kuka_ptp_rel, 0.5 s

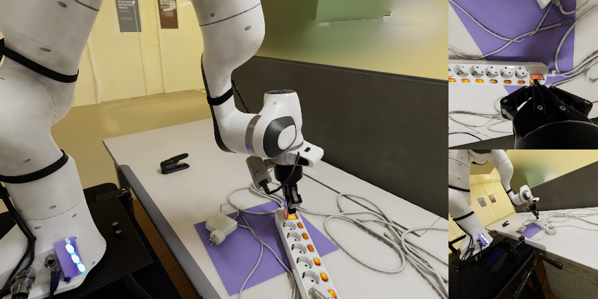R joints -27 33 9 -129 -36 169 45, 545 -143 68, 16 -9 -98, 50 86 0, 1. Camera 44 -537 542, 51 75 -42, 83 -56 0

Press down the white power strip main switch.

PTP_REL {A1 4.29, A2 1.88, A3 -4.32, A4 -0.13, A5 -2.58, A6 3.43, A7 3.65}
GRIP(0.3)
